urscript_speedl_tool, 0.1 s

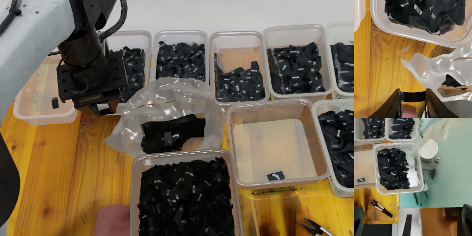R 318 404 262, 0 89 46, 100 1 -2, 98. L -170 592 395, 0 100 -2, 98 0 22, 26. Camera 703, -7 85 53, 100 8 0

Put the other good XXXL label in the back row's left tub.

speedl(in_tool([0.000, 0.000, 0.000, 0.00, 0.00, 0.00]), a=5) # right
rq_move(0) # right
speedl(in_tool([0.096, -0.077, 0.027, 0.03, 0.02, 0.02]), a=5) # left
rq_move(203) # left
